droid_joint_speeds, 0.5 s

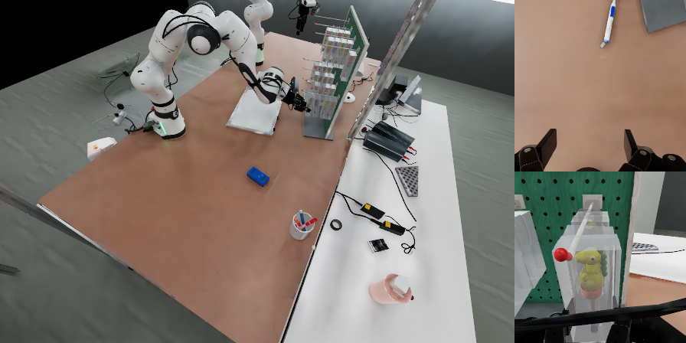R joints 18 39 19 -101 -147 148 143, 675 -96 161, 88 29 -38, 33 -94 5, 45. L joints -19 -37 12 -149 9 113 -14, 354 500 317, 0 0 -100, 1 -100 0, 76. Camera 851 -1152 876, -24 55 -80, 88 47 6

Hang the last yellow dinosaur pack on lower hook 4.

[0.00, 0.08, -0.01, 0.14, 0.01, 0.06, -0.04, 0.94, 0.00, 0.00, 0.00, 0.00, 0.00, 0.00, 0.00, 0.15]
